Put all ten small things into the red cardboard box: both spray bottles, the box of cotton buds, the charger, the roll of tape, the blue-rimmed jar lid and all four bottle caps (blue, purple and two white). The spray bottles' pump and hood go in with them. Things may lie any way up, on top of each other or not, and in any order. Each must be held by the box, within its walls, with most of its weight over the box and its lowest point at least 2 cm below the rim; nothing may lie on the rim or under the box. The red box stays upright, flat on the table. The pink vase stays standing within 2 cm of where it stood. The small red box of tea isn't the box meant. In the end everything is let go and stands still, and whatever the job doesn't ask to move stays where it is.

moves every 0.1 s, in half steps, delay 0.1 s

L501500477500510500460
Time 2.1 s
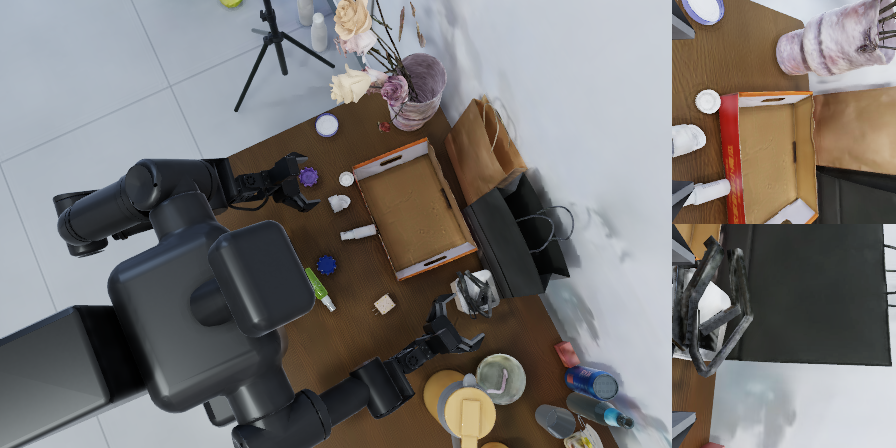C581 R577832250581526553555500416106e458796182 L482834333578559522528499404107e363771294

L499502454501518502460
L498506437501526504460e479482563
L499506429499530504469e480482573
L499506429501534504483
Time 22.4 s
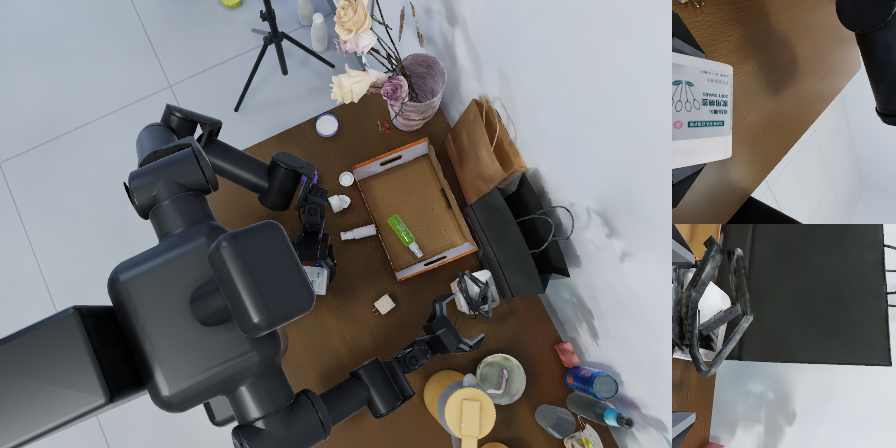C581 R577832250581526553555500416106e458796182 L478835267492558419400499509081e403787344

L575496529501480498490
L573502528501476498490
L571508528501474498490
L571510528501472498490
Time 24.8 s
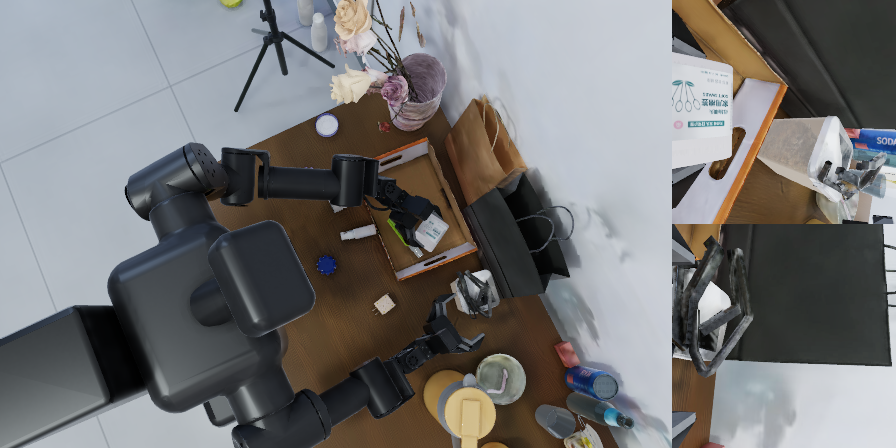C581 R577832250581526553555500416106e458796182 L557857300566559453442500418081e439796323

L534554504e564478509
L525540501e552478514
L517526507
L511510505501500498514
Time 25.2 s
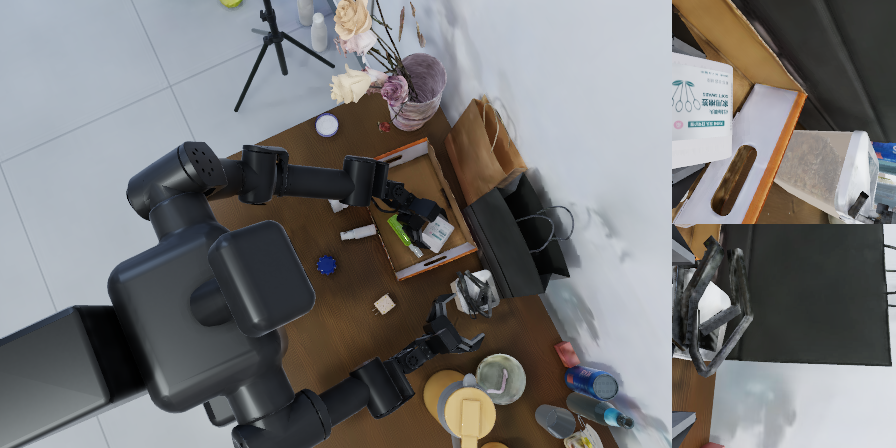C581 R577832250581526553555500416106e458796182 L562867300566559453443499418081e449793323

L506502500500500500513
L504498499500500500511
L504498499e505492516
L490476499e475500534
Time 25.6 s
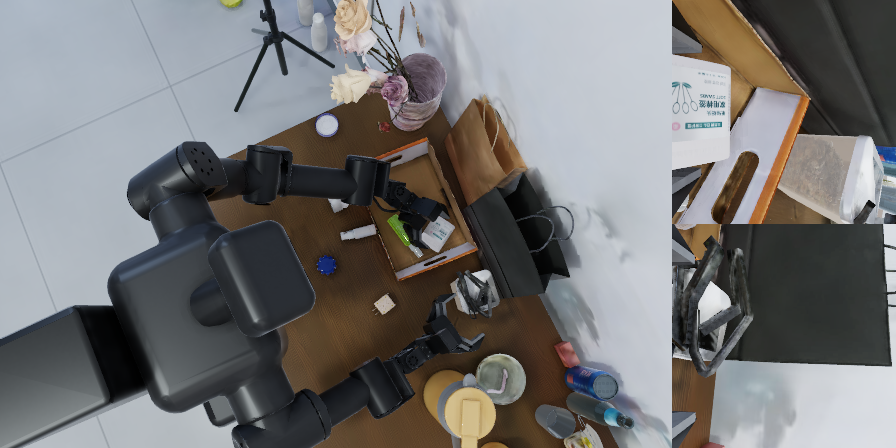C581 R577832250581526553555500416106e458796182 L563867300566559453443499418092e450792324

L477452506
L459428498500496500500
L443420495499492502500
L438430492499484504500
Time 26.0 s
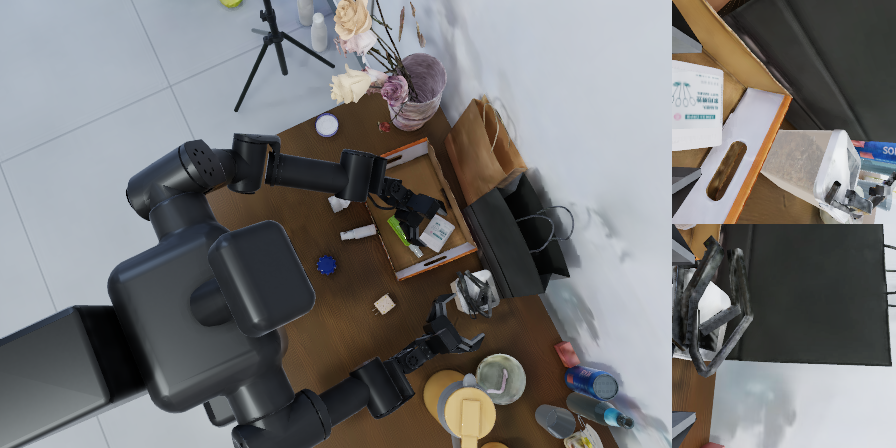C581 R577832250581526553555500416106e458796182 L558856301567560456444500417093e441793330

L438444490500476508500
L432458482499472510462
L433464480499472510462
L428476476497472511471e441512467
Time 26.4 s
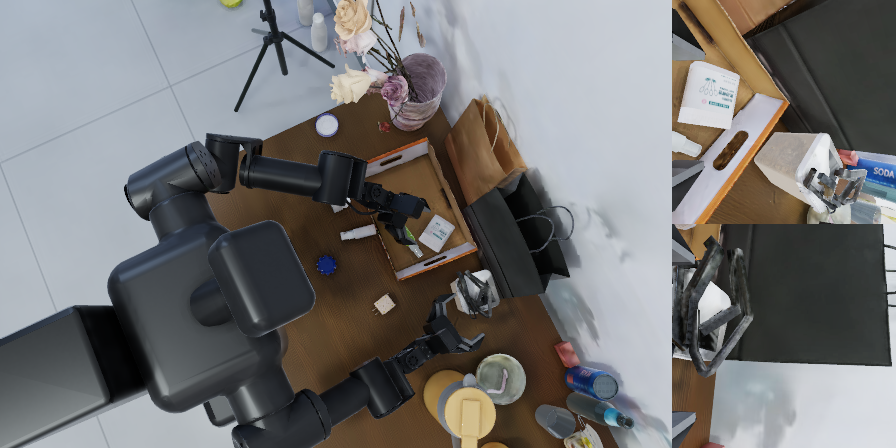C581 R577832250581526553555500416106e458796182 L546845302571564470462500408074e426796330

L427482473497470511490e442512457
L422494474498470512500
L421500470497470511500
L422512468497470511500
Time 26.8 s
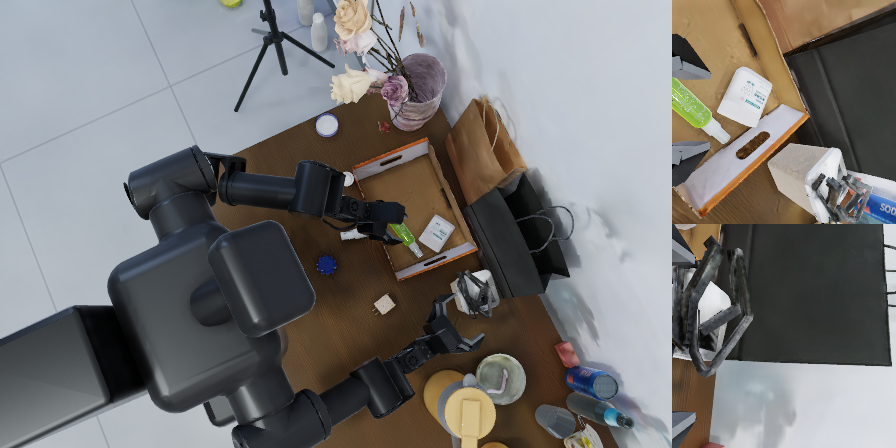C581 R577832250581526553555500416106e458796182 L533841301571570488485499401055e414798320

L424518468497472511500
L427530472496472513500e447492442
L433538480497472511500
L448546493497476510500
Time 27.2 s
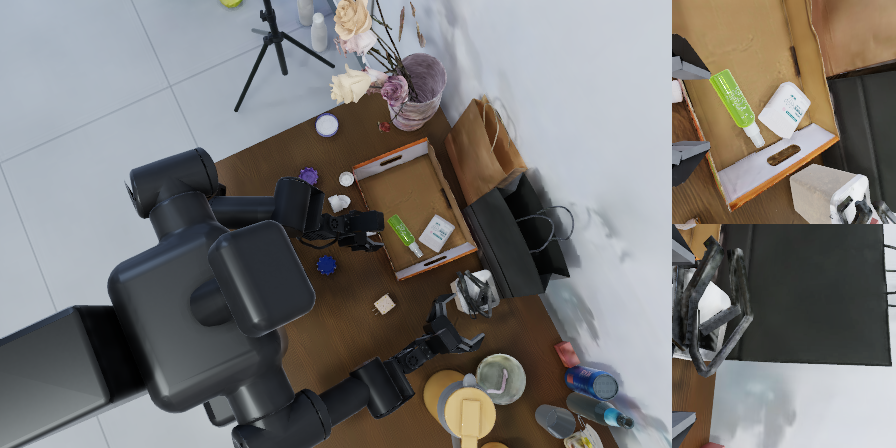C581 R577832250581526553555500416106e458796182 L519845300566575505508500400055e404798307

L461546497497482510500
L473542498498486508500e490496497
L488522492497492503500e497500518
L493520496
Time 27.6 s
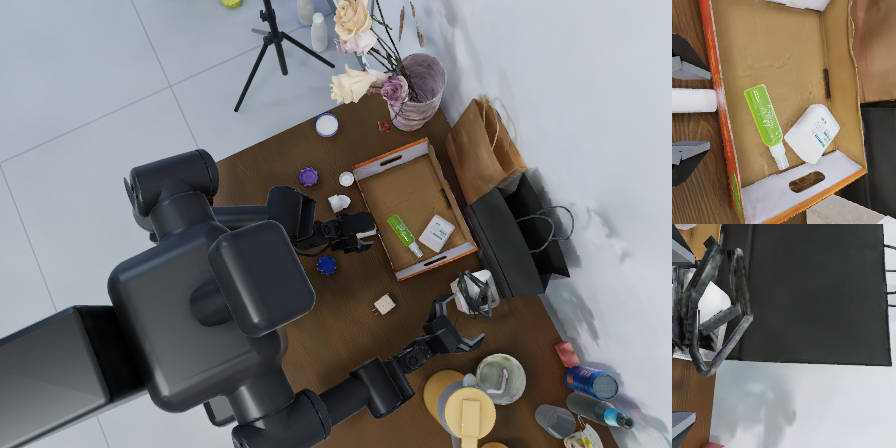C581 R577832250581526553555500416106e458796182 L512853301561578514522500402055e399797302

L499518498
L495520496
L497516497e503500532
L497514497498500501500e504500535
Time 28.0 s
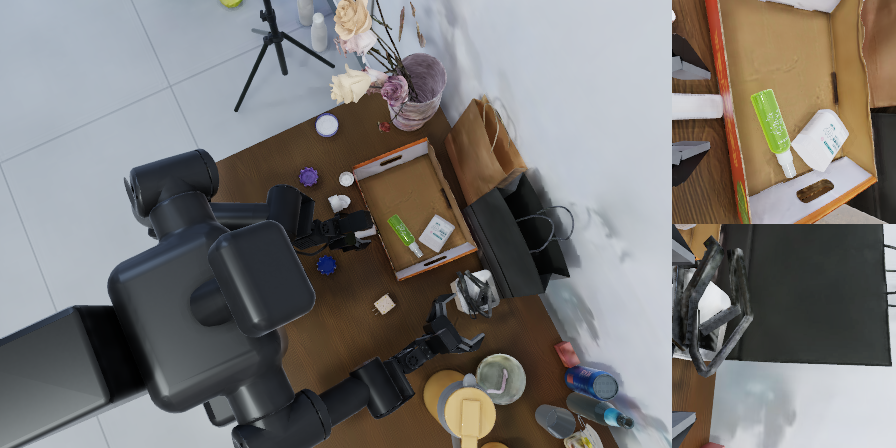C581 R577832250581526553555500416106e458796182 L511857303561578514523500403055e398797305

L499512498
L500512494
L499512491
L497510491e504500526
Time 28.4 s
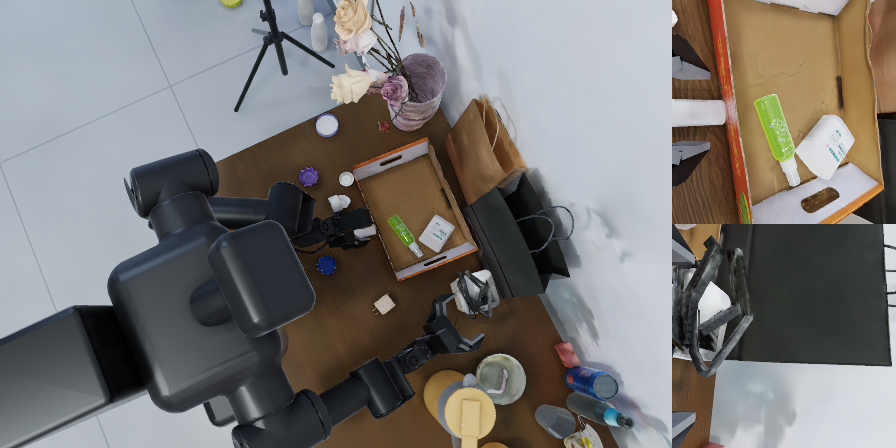C581 R577832250581526553555500416106e458796182 L511859305560578515523500403055e398797309

L499506489e505500525
L500502492
L499500489
L500500487
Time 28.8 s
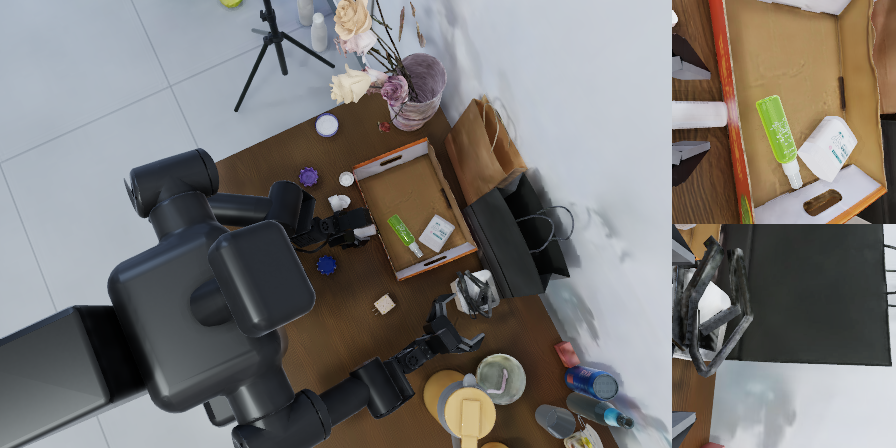C581 R577832250581526553555500416106e458796182 L511860305560578515523500403055e398796311

L500500487
L500500492
L499500496
hold
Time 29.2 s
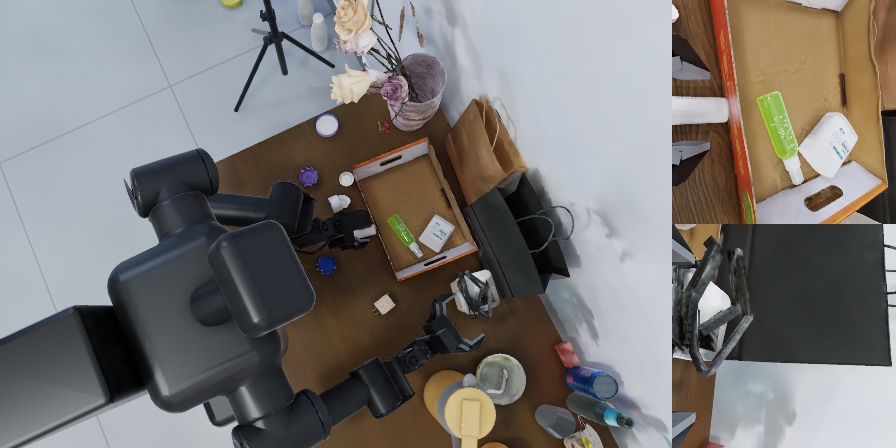C581 R577832250581526553555500416106e458796182 L510860304560579513522500403055e398796312

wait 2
L498516501
L494532500
L492540500
L494536498
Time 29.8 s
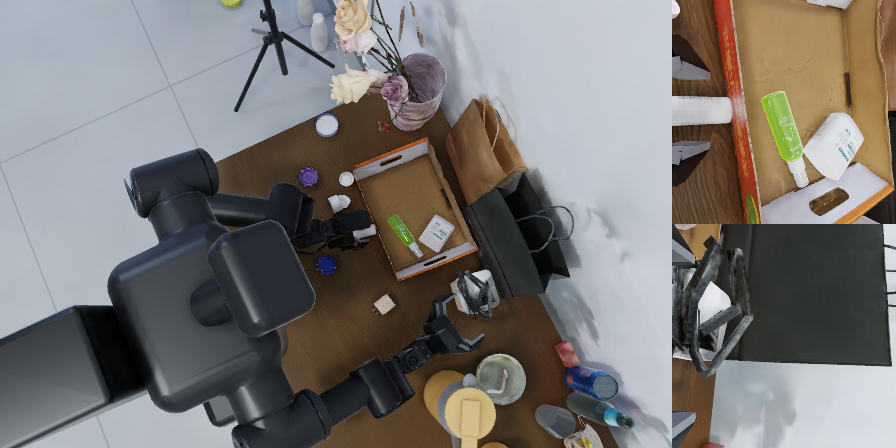C581 R577832250581526553555500416106e458796182 L510864304561578513523499403055e398796312

L498526499e509502517
L500516500e509500519
L501508502502500501460
L500502500502500501460
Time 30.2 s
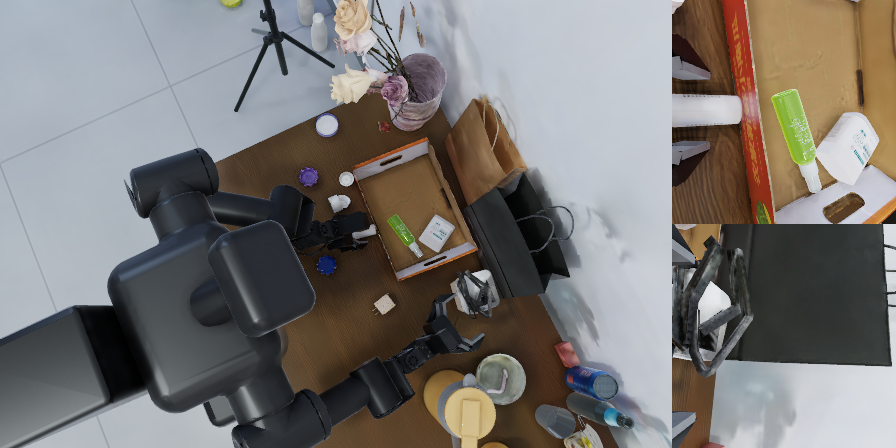C581 R577832250581526553555500416106e458796182 L510868304560579513522499403049e399796314

L500500500500500500460
L500500500500500500473
L500500500500500500473
L500500500500500500473
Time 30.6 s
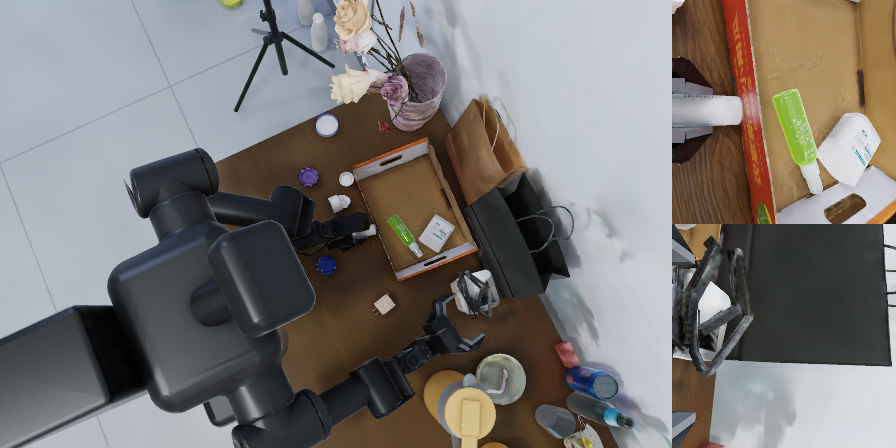C581 R577832250581526553555500416106e458796182 L510869304560579514522500403028e399796314

L498482499
L496464499
L485440495
L473428492
L481456492
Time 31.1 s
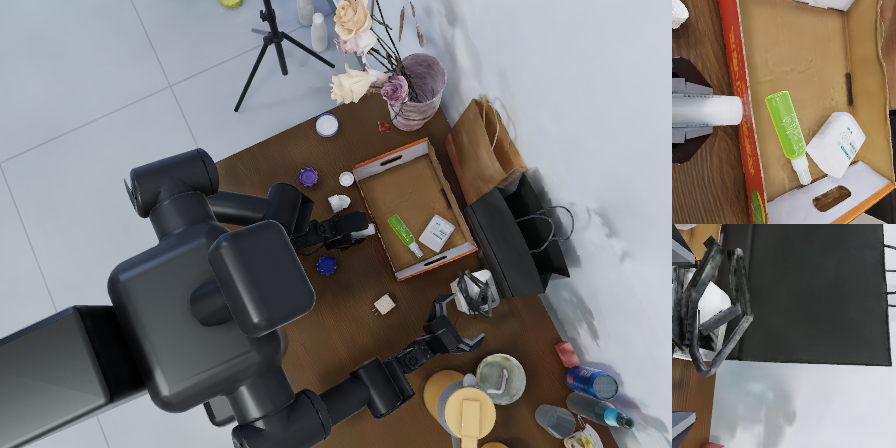C581 R577832250581526553555500416106e458796182 L508860303560579514522500403028e397796315

L492488498e495496509
L496502501e501498511
hold
hold
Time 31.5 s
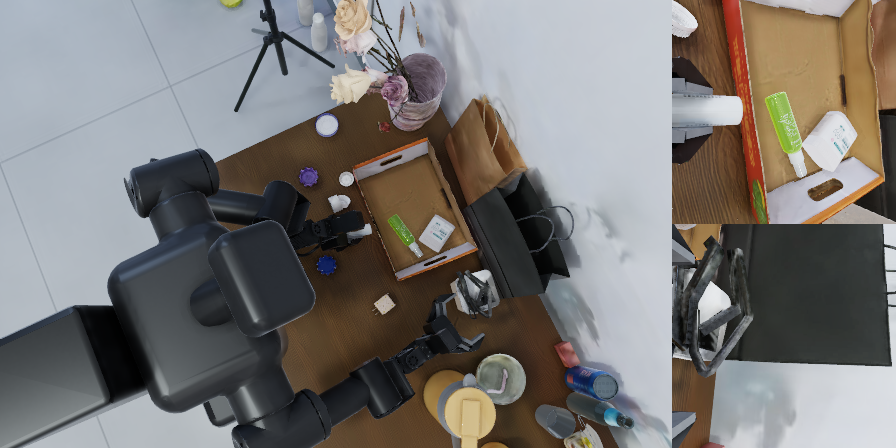C581 R577832250581526553555500416106e458796182 L506856302560579514523500403028e395795315

hold
L504472501
L508442502
L526416510
L539408516
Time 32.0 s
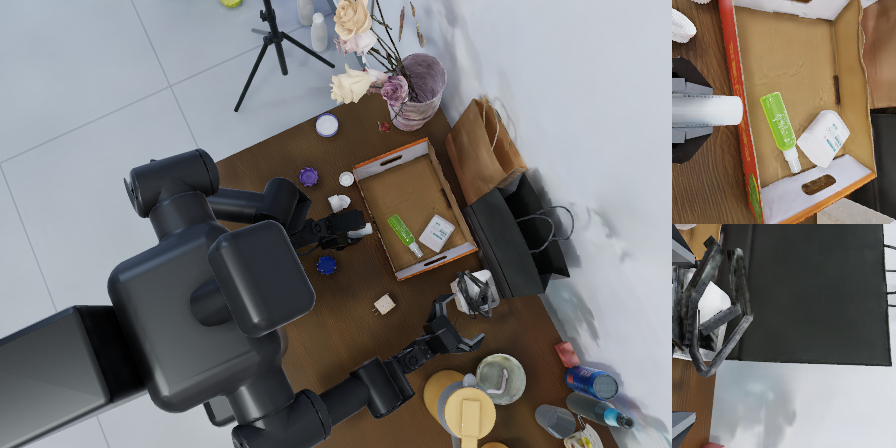C581 R577832250581526553555500416106e458796182 L506849302559580513522500402028e397795315

L553422525
L559442526
L565464528e573512522
L568476529e574508537
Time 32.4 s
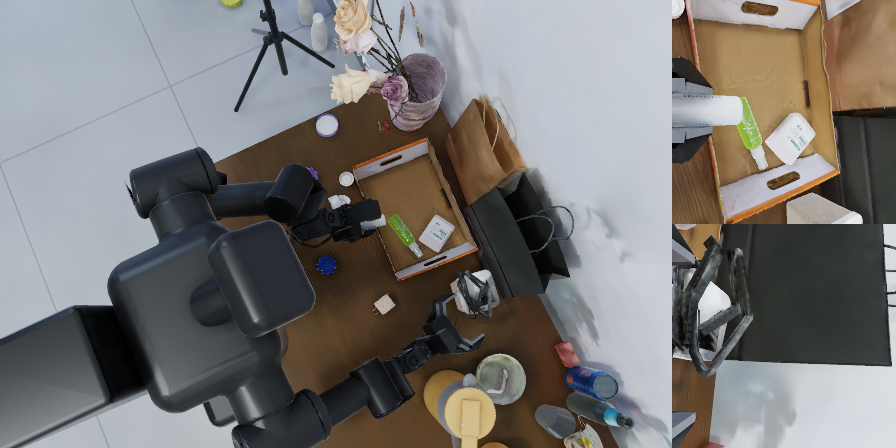C581 R577832250581526553555500416106e458796182 L516837305560579513522499402028e407798312

L570490538
L569496534
L568506529
L567510527e561490548
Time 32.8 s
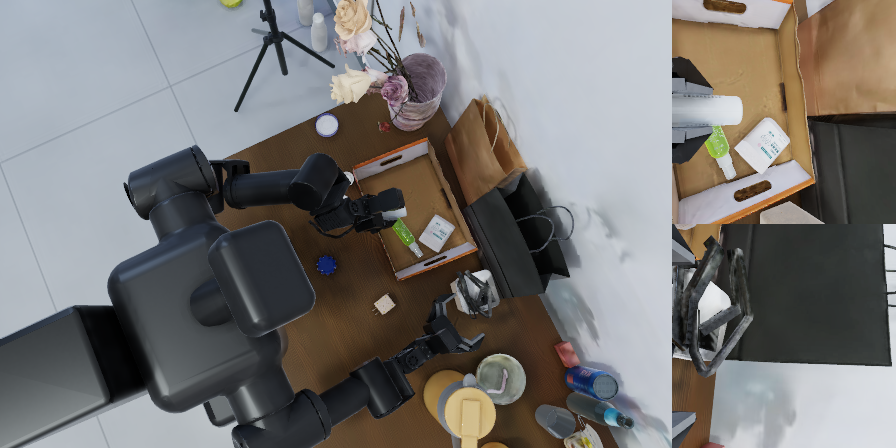C581 R577832250581526553555500416106e458796182 L529836311560579514522500403028e420799318

L564520524e555486552
L560530529
L552540522
L547544516
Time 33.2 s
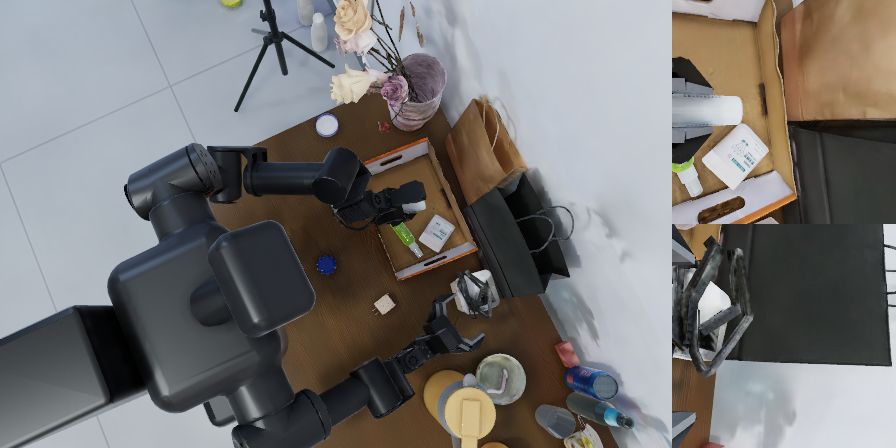C581 R577832250581526553555500416106e458796182 L541841316560579514523499403028e430797325

L538554512
L533558510e532488518
L524562505e526490516
L520564508
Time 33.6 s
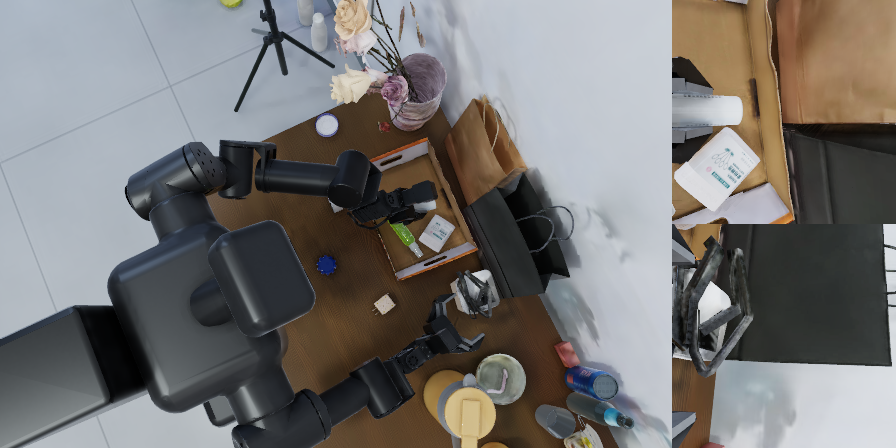C581 R577832250581526553555500416106e458796182 L549852318560578513523499403028e437796327

L515564505
L511562499
L505546497
L503530497
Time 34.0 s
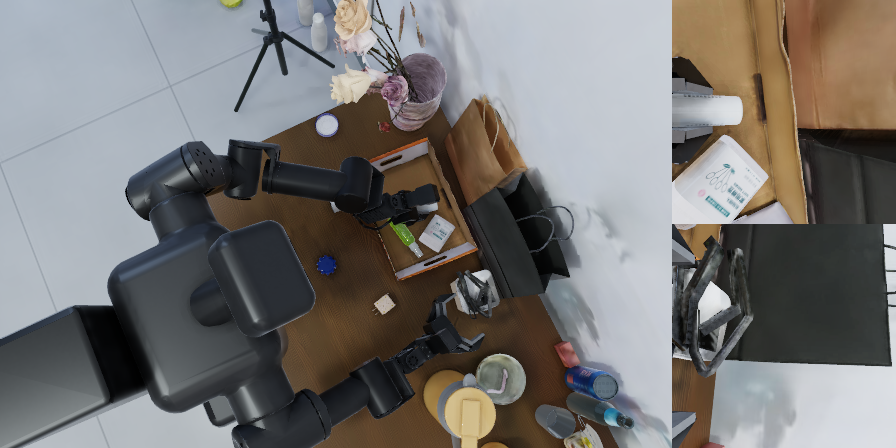C581 R577832250581526553555500416106e458796182 L552865319560579514523500403028e440795327

L503514497500500500514e511494512
L501504498500500500513e507492517
L501500504502500501511
L501500504
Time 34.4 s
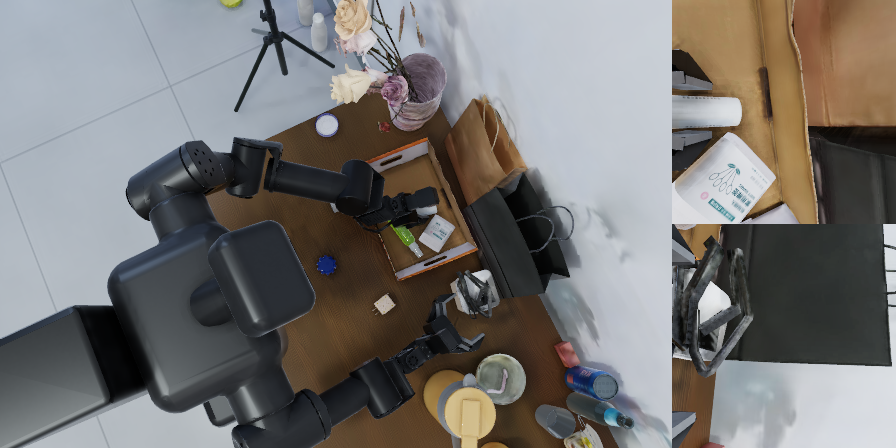C581 R577832250581526553555500416106e458796182 L552868318560579514523500403038e442794328

L482486497
L465472491
L449466495
L440464498e443498531
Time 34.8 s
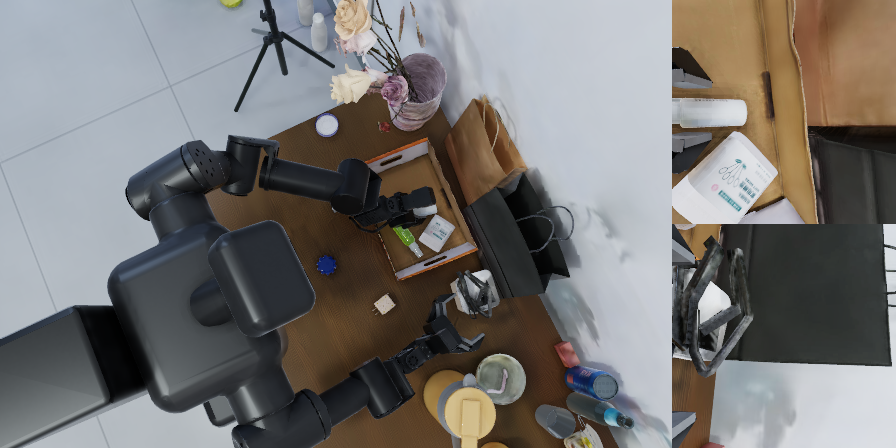C581 R577832250581526553555500416106e458796182 L548864318560579514523500403040e437794330

L437466508e440496534
L437470514
L437474523
L439474529
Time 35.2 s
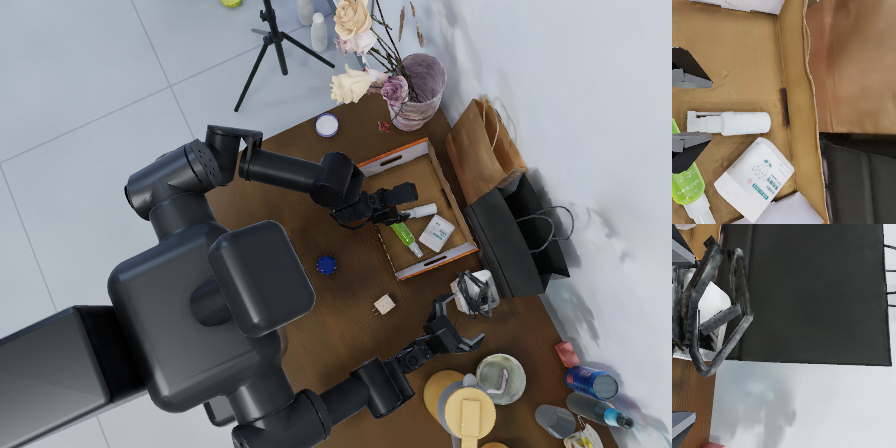C581 R577832250581526553555500416106e458796182 L536856319560579514523500403040e426794336

L440478538
L441482543
L444488548
L447490551
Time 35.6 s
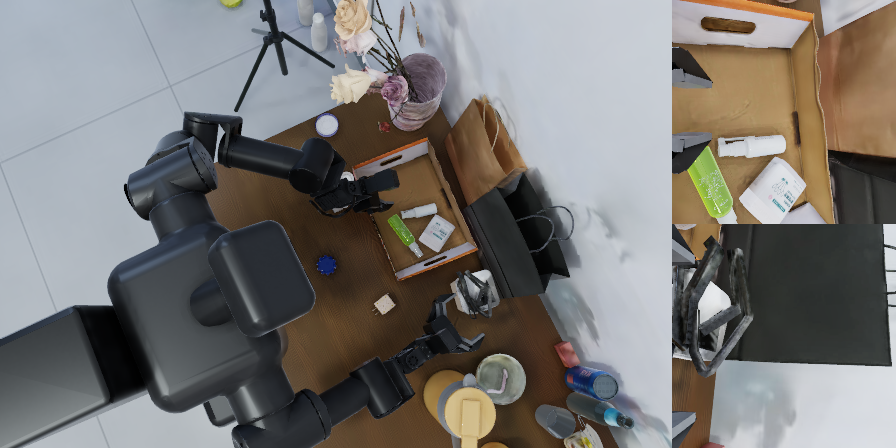C581 R577832250581526553555500416106e458796182 L525851327560579514523500403040e415790343

L448492553500500500540
L450492556500500500540
L448492555501500502539e451468525
L448492553501502502521e451466523
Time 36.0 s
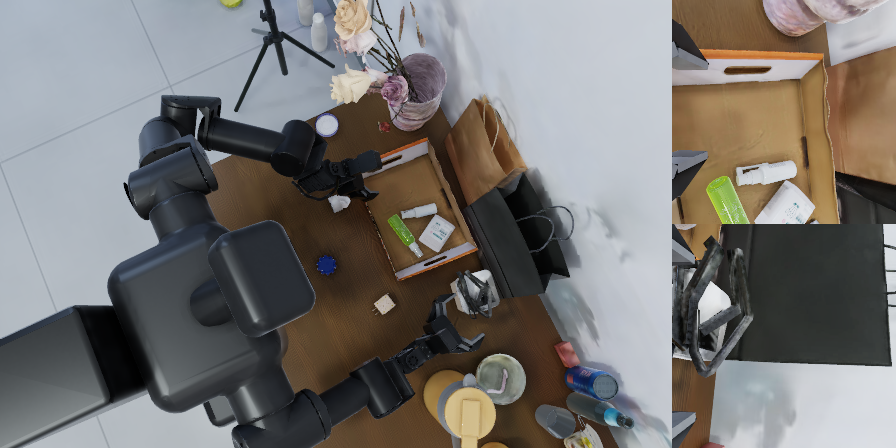C581 R577832250581526553555500416106e458796182 L516849337561578513522499403076e405783350

L448496553501512504509
L450500556502520507500
L454502561503522505500
L456506562503524505500
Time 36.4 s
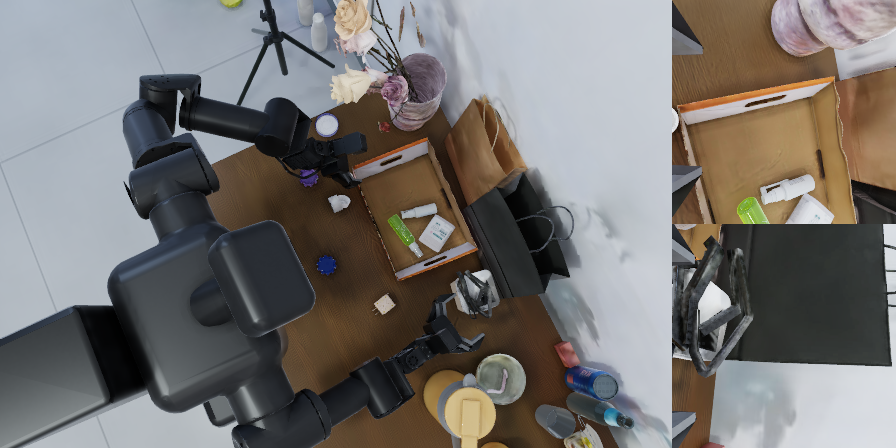C581 R577832250581526553555500416106e458796182 L507848347560580507512499401091e397773357

L454516563503526509500
L455518564503526509500
L460524563504526507500
L464528562502526507500
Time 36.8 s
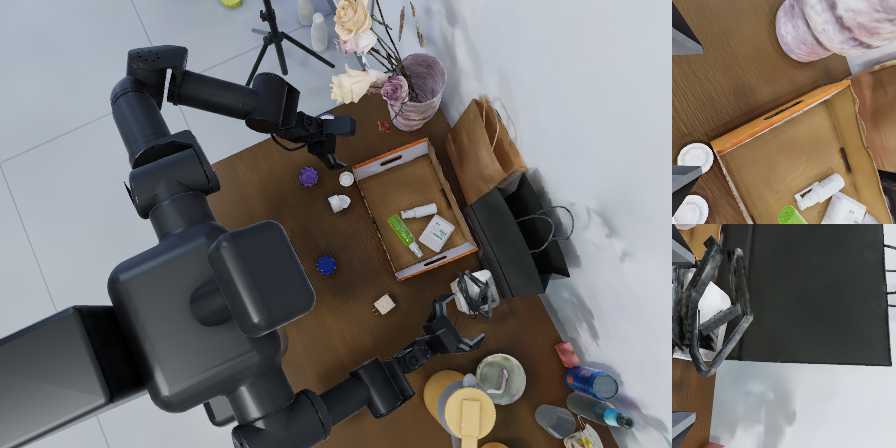C581 R577832250581526553555500416106e458796182 L499851359557582496492500400091e395762365

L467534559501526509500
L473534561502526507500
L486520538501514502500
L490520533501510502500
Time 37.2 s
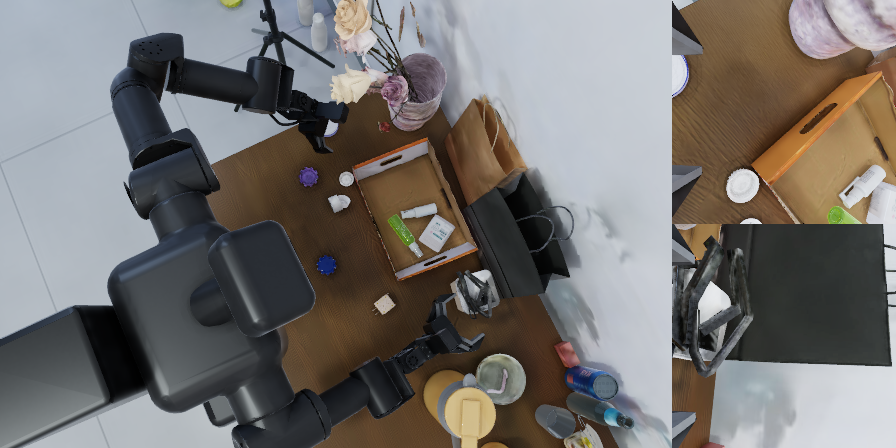C581 R577832250581526553555500416106e458796182 L492857369551585486473500404091e397759368

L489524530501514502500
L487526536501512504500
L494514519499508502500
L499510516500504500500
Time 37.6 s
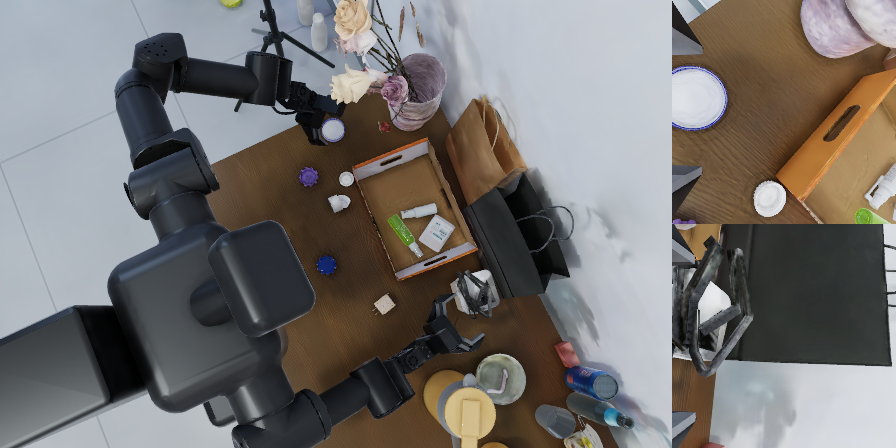C581 R577832250581526553555500416106e458796182 L490861375548586482464500407091e399760368

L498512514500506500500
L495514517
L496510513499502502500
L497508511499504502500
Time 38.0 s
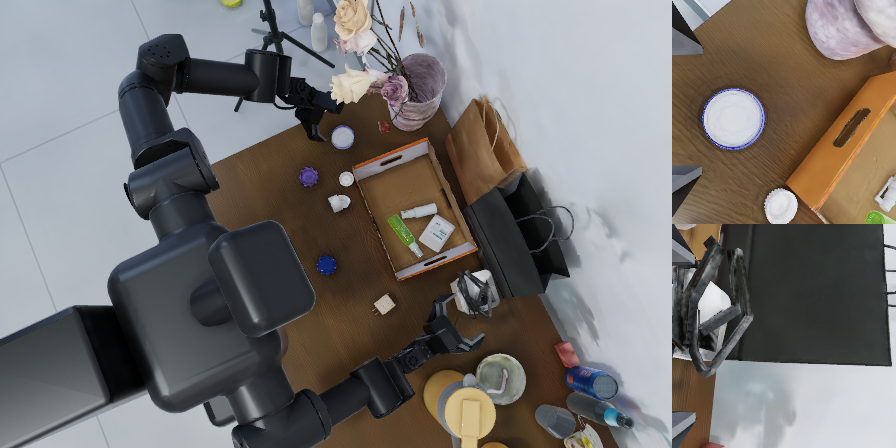C581 R577832250581526553555500416106e458796182 L489864378547586480461500408091e400762367

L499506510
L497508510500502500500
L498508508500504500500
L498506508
